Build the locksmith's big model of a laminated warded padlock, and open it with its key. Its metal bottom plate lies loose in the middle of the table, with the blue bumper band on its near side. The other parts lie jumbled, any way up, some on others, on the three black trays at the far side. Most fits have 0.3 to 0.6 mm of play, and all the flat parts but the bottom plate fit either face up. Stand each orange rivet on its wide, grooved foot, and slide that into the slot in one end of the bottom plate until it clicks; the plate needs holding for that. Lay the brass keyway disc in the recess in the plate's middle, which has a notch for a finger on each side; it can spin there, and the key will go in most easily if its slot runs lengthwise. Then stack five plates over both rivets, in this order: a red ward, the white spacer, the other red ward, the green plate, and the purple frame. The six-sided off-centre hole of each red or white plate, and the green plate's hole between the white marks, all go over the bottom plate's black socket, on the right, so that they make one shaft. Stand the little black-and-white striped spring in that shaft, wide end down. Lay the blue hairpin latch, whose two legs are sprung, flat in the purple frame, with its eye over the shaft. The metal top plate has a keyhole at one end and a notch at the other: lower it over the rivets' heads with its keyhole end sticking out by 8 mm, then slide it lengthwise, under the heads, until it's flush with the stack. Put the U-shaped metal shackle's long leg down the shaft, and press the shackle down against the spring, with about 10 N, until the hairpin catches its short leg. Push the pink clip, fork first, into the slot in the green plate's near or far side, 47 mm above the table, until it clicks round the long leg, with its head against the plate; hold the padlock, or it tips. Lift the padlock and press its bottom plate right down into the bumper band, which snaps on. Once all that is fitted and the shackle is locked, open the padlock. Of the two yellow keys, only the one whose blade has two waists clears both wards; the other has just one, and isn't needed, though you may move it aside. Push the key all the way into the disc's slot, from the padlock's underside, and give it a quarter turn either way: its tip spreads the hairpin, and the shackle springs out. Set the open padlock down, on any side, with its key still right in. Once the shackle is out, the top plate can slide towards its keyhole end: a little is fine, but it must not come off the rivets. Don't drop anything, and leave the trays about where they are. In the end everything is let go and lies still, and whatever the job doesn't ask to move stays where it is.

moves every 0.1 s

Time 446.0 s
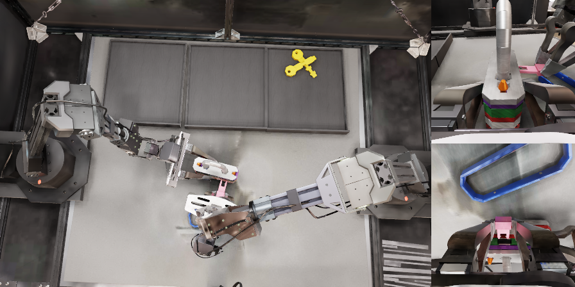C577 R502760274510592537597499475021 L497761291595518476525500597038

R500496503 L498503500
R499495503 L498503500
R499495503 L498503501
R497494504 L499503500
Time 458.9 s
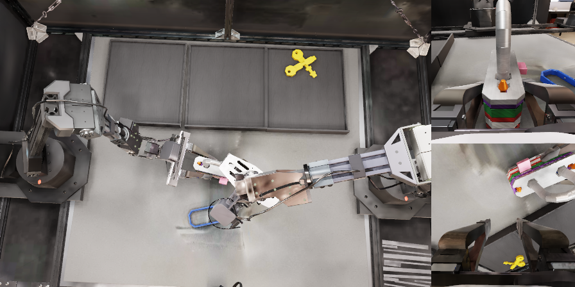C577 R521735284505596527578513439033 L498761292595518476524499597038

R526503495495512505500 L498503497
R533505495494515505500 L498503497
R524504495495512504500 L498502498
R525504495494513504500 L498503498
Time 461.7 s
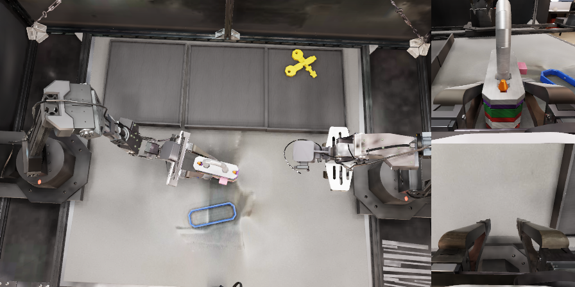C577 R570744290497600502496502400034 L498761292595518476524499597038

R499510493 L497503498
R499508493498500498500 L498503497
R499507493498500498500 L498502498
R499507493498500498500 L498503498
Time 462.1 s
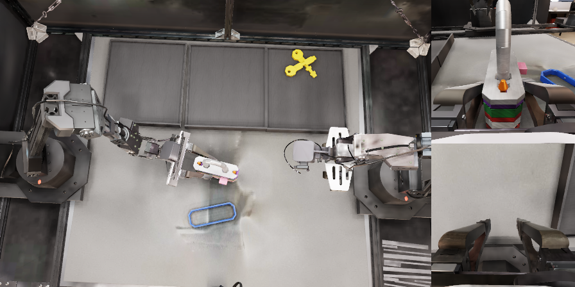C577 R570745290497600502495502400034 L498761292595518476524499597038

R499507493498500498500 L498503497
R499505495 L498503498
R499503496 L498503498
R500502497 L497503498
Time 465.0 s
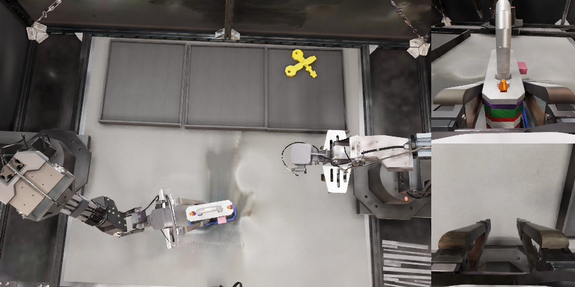C577 R569746288499600500495500400034 L493756262596523518482498598038

L505490493499496496490
L505489496499497496490
L505489500499498496490
L505488501499498496490
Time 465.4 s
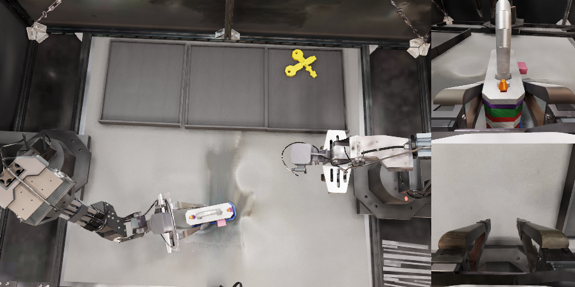C577 R569746288499600500495500400034 L493756261595523520480498598038

L505488502500498496490
L506488501500499495490
L506488501500499495490
L504491500499499497490
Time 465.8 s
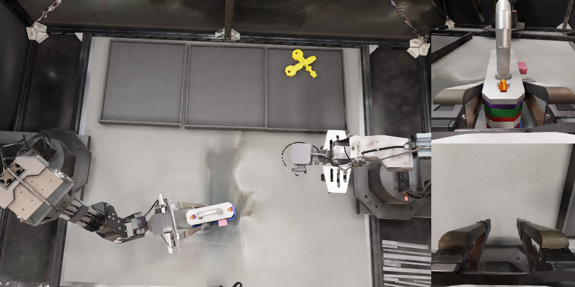C577 R569746288499600500495500400034 L494755261596520521479498598038

L503494501
L502496502
L502496501
L501497501
L501497501
L501497501
L500498501
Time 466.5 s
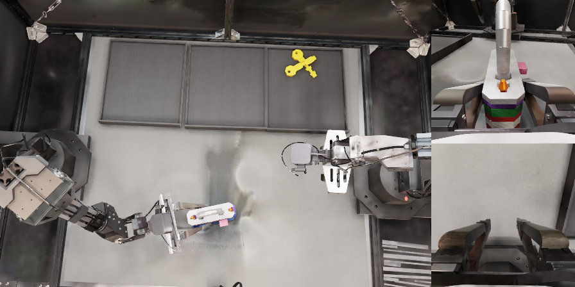C577 R569746288499600500495500400034 L494754261596520521479499598038

hold
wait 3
L500505501501500499490
L500510500
L499511500
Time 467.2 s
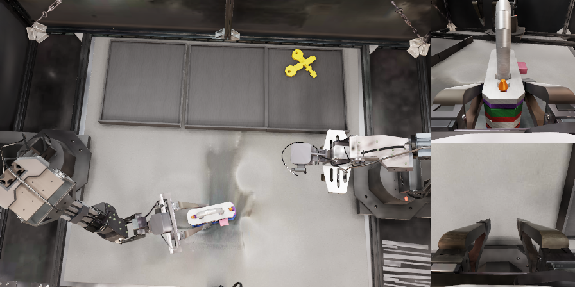C577 R569746288499600500495500400034 L494754261596518521479499598038

L498512499
L498511500
L498511499
L498511500
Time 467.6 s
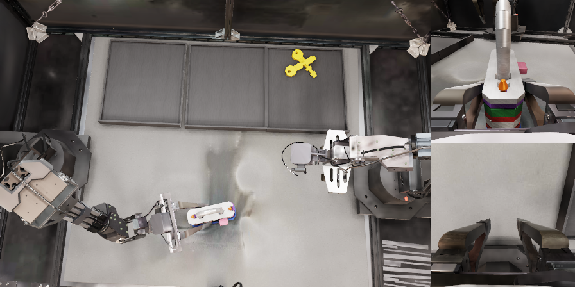C577 R569746288499600500495500400034 L494755261596517521478499598038

L497512499
L498511499
L498512497
L499512498
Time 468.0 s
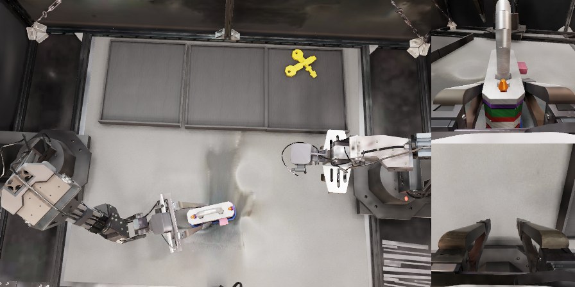C577 R569746288499600500495500400034 L494757261596517522478499598038

L498513498
L498513499
L498514498
L498515499
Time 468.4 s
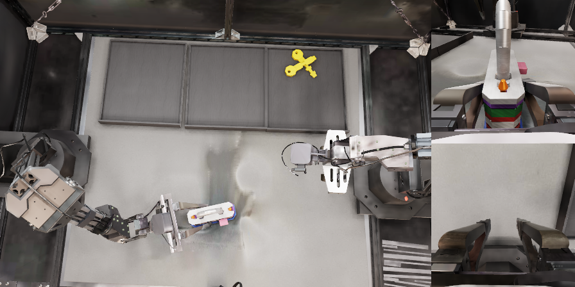C577 R569746288499600500495500400034 L494759261596517521478499598038

L498516499
L499512499
L498514499
L497516500
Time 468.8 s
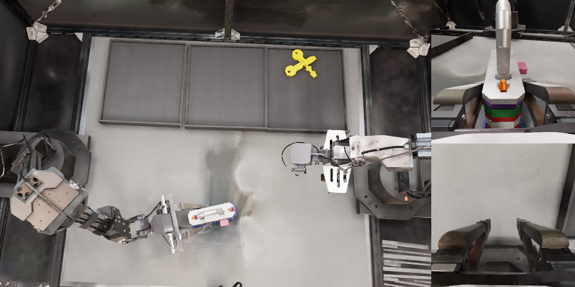C577 R569746288499600500495500400034 L495760261596516521478500598038

L497516500
L497513500
L497511500
L497511500
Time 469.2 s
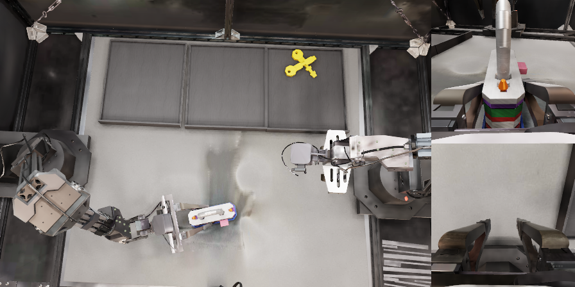C577 R569746288499600500495500400034 L495761261596516521478499598038

L497511500
L496511500
L496509501
L496510500
L497509501
R498503515501497498500 L497500501498501501490
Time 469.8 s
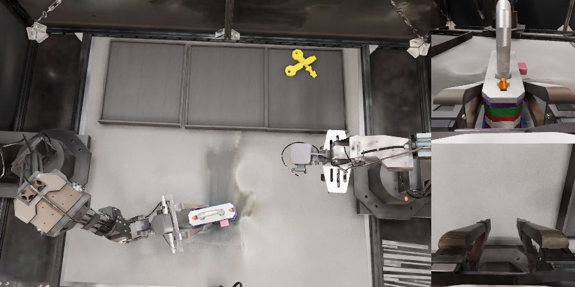C577 R569746289499600500497500400034 L495761261597515521479500598038

R496505530501494497500 L496491501495501500490
R495507540502494496500 L496482501493501500490
R495505530502497498500 L497482501495501499490
R495506530501496498500 L499482503493501497490
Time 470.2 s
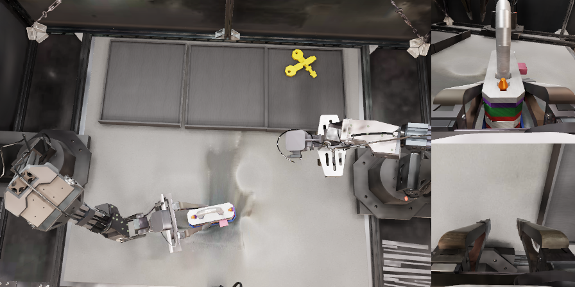C577 R568748300502600502504502400034 L494758260597517519480507598038

R494507534501493497500 L500485507490501496490
R495507541502493496500 L501484509488501495490
R497505530501496497500 L500487508491501496490
R496505530501496498500 L500490508491501497490
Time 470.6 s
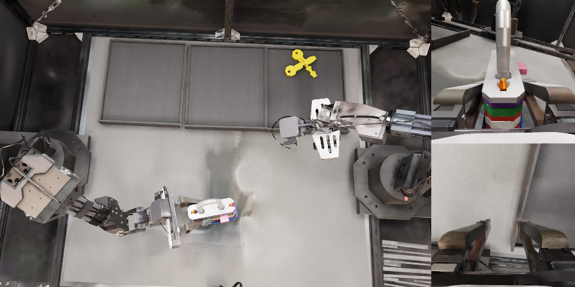C577 R567750311505600504512503401034 L495755263597516516481521596038

R495506534501494497500 L500490510489502496490
R495507540501493497500 L501491513488502496490
R497505530501496497500 L501492512492501496490
R497505530501495497500 L501491511492501496490
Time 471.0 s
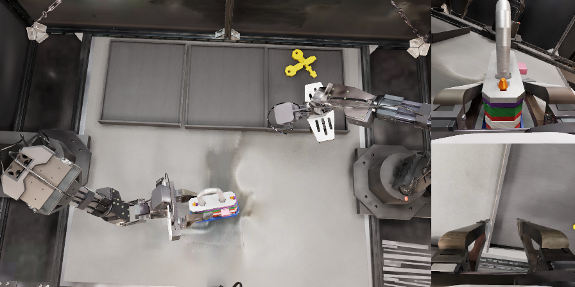C577 R566752323508599506520504402034 L496754266598516512483534592038

R495506534501493497500 L501491510490502496490
R495507540501493496500 L501491513488502496490
R498505529501496497500 L500492512492501497490
R497504530501496498500 L500492511492501497490
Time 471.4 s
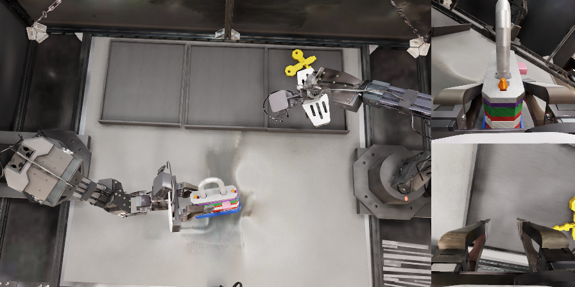C577 R564754334511599508528504404034 L497753269599515509485547587038

R496506534501494497500 L500492510490502496490
R496506542501493496500 L501491513488502495490
R498504530501495497500 L500492511492502496490
R497504530501495497500 L500492512492502497490
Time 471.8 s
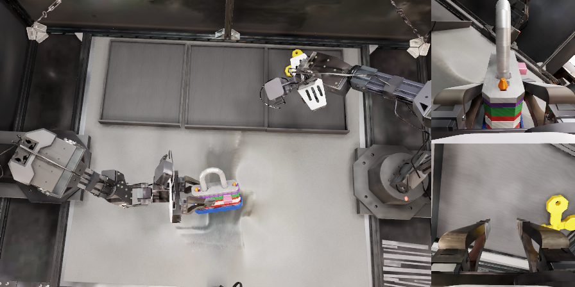C577 R563757346514598510536504407034 L498752273599513505488559580038

R496505534501494497500 L500492511490502497490
R496505540500493496500 L500491513488502496490
R499503529500496497500 L500493510492501497490
R498502529501496497500 L500492510492502497490
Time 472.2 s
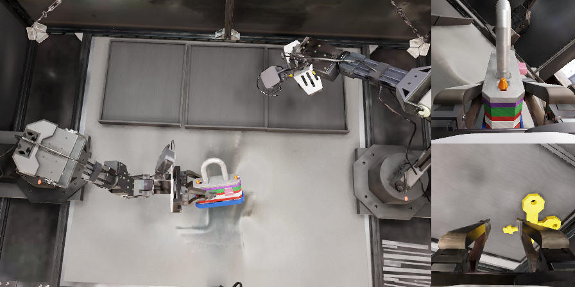C577 R562759358518598511543502410034 L498751276599512502491570571038

R496503534501494497500 L500492510491502497490
R496505540501493496500 L500491513489502497490
R498502530500495497500 L500492510492502498490
R500499515 L501491513489502497490
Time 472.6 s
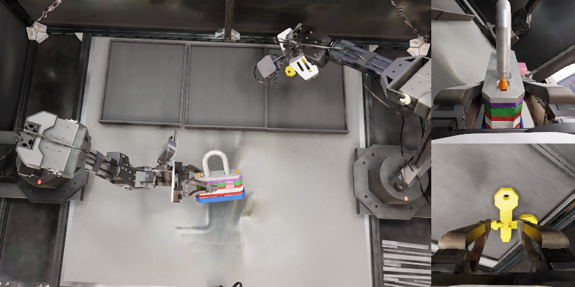C577 R560761369520597513549501413034 L499750280599511498493579561038

R501497505 L501490516484503497490
R501496502 L502490521481504497490
R501496501 L502489523481504497490
R501496502 L502489521481505497490
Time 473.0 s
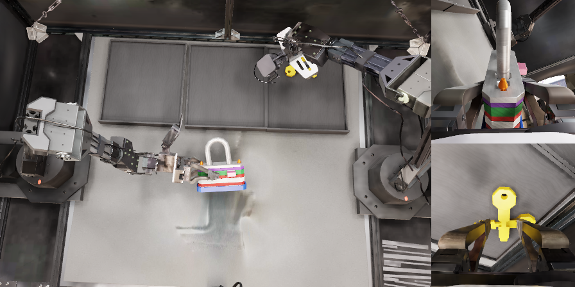C577 R560761369521597512550500413034 L500749286599509491495592539038

R501497501 L503488520481505496490
R501497501 L503489512489503496490
R500497500 L504490511490503497490
R501497501 L504491509489504498490
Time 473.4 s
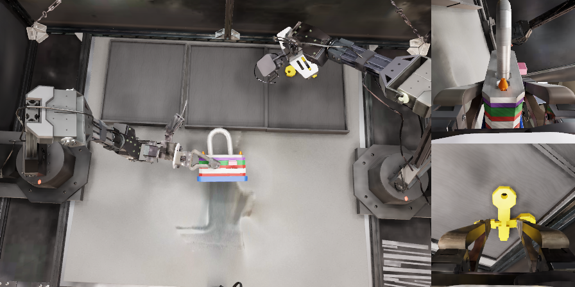C577 R560761369521597512550500413034 L501747291599506485497598521038

R501498500 L504491511489504498490
R500497501 L503494511494501498490
R499498500 L503494508496501498490
L503495506495502498490
